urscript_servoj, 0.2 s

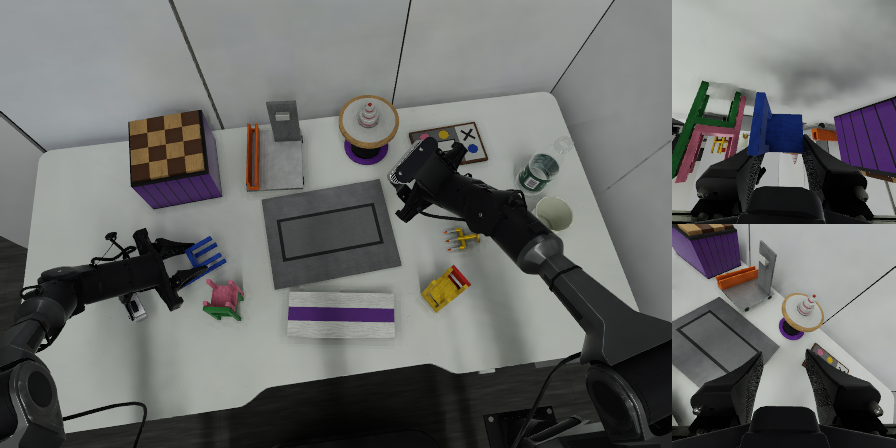R joints 14 101 -68 26 17 -56, 458 -156 177, 66 31 -68, 63 -72 29, 53. L joints 17 111 -56 -68 55 -48, 376 248 75, 34 -69 -64, 90 44 1, 46. Camera 109 12 860, 36 -4 -93, -12 -99 0
servoj([0.2478, 1.7557, -1.1881, 0.4534, 0.3006, -0.9748]) # right
rq_move(119) # right
servoj([0.2946, 1.9359, -0.9758, -1.1810, 0.9670, -0.8433]) # left
rq_move(138) # left

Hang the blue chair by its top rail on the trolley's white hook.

servoj([0.3117, 1.9324, -1.0184, -1.1243, 1.0019, -0.7308]) # left
rq_move(155) # left
